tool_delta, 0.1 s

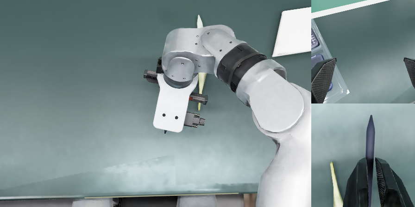R 48 668 89, -6 94 -34, -98 1 20, 9. L -285 527 12, 29 59 76, 94 -2 -35, 82. Camera 707, 3 99 14, 100 -3 0

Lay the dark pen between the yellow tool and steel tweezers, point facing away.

R501504497498500500491 L500500500500500500500
